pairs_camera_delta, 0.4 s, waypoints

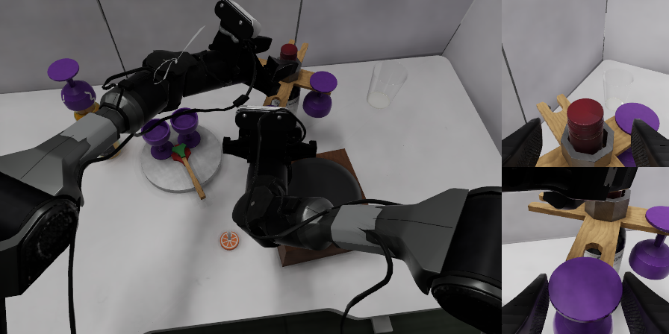R 34 -78 644, 6 -66 75, 100 4 -4, 49. L 46 -190 645, 75 -31 58, 60 69 -41, 62. Camera 694, 0 -51 -86

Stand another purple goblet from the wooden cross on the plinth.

R: position x=+0 y=+0 z=+0 grip=-10 | L: position x=-55 y=+3 z=-42 rotation rx=-14.5 ry=-3.2 rz=-21.9 grip=+8
